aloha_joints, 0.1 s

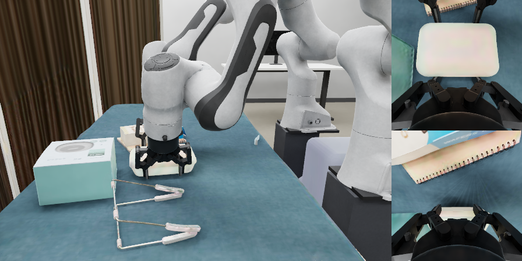R joints 37 37 -11 -108 44 143 29, 560 77 32, -4 33 -94, -99 -16 -1, 85. L joints 31 30 -29 -130 -21 156 61, 536 218 16, 5 -37 -93, -99 -16 1, 81. Camera 467 909 360, -2 -95 -31, -100 2 0
[0.543, 0.523, -0.503, -2.267, -0.359, 2.729, 1.058, 0.95, 0.649, 0.649, -0.191, -1.878, 0.763, 2.498, 0.507, 1.00]

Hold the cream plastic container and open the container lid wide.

[0.547, 0.522, -0.504, -2.272, -0.360, 2.730, 1.063, 0.95, 0.773, 0.665, -0.294, -1.863, 0.598, 2.493, 0.692, 1.00]
